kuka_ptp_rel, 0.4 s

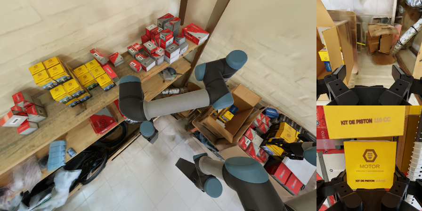R joints -217 -90 95 -89 -88 -28, 455 -471 318, -5 8 -99, -17 -98 -7, 75. L joints -221 -95 82 -88 -82 146, 480 104 472, 24 -3 -97, 12 99 0, 85. Camera -56 142 1049, 30 25 -92, 65 -76 1

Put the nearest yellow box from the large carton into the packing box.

R: PTP_REL {A1 -0.04, A2 -0.82, A3 -3.05, A4 3.89, A5 -0.01, A6 -0.05}
R: GRIP(75.6)
L: GRIP(85.0)
